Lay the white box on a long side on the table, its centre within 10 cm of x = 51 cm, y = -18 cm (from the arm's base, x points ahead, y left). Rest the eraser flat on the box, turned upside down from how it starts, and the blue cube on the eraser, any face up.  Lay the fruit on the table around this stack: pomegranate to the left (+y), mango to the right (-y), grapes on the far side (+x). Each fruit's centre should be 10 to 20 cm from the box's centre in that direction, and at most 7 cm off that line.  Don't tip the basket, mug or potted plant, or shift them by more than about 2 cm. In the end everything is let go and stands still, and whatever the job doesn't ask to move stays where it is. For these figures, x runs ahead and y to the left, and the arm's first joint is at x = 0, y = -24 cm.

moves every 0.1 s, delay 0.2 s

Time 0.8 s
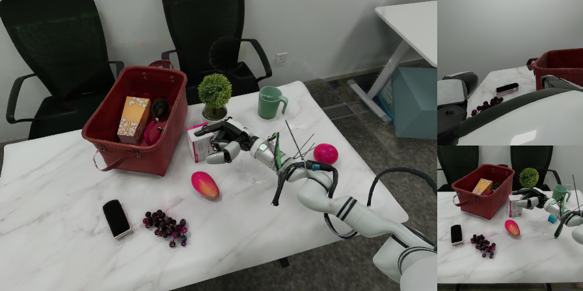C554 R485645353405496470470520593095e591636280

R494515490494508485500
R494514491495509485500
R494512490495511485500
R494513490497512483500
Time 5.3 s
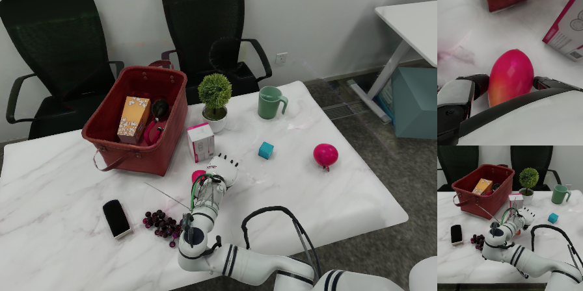C554 R484683345455586523552504585063e534638267

R549493531502494501490
R547497524502494500490
R544498520502495500490
R537501513501495500490
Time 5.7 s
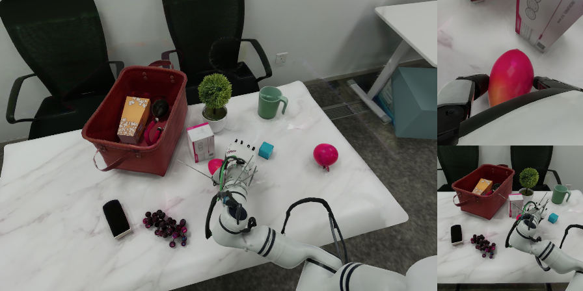C554 R500681356453586519544505590063e550643272

R534502510502496500490
R524505506501497499490
R516508503
R506509501
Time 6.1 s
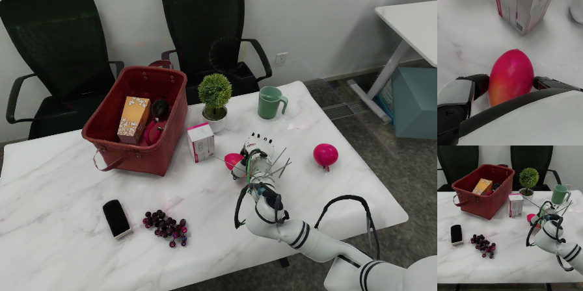C554 R513681361451585517538504592063e566645273

R503510500
R501507499
R501503499
hold
